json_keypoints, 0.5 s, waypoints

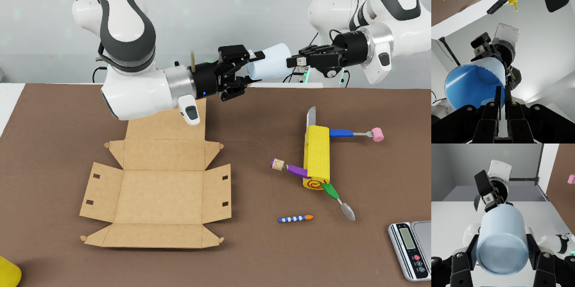R 465 61 381, -35 94 1, 0 1 -100, 61. L 470 130 401, 25 -97 -6, 86 19 48, 7. Camera 1064 -33 896, -59 -1 -81, -1 100 0
{"right": {"points": [506.7, -51.6, 380.1, 464.8, 60.5, 421.8, 464.5, 61.1, 340.7]}, "left": {"points": [439.9, 245.7, 407.4, 481.3, 132.2, 407.0, 458.1, 127.0, 394.0]}}

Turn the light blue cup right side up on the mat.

{"right": {"points": [507.0, -51.8, 380.4, 465.4, 60.6, 401.3, 465.3, 60.8, 360.7]}, "left": {"points": [445.5, 242.3, 403.7, 482.9, 127.9, 401.2, 465.7, 124.2, 391.4]}}
